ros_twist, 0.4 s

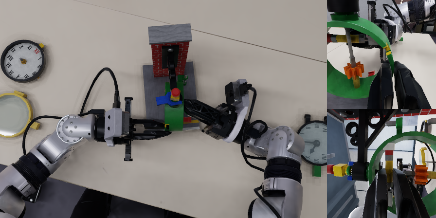R 308 -41 119, 23 95 20, -3 22 -98, 8. L 257 -13 97, 17 -99 0, -99 -17 -1, 5. Camera 142 -30 848, 20 4 -98, 18 -98 0

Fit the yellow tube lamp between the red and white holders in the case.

right_twist: {linear: {x: -0.011, y: -0.003, z: 0.002}, angular: {x: 0.02, y: 0.00, z: 0.01}}
right_gripper: {position: 0.000}
left_twist: {linear: {x: 0.000, y: -0.001, z: 0.000}, angular: {x: 0.00, y: 0.00, z: 0.00}}
left_gripper: {position: 0.000}
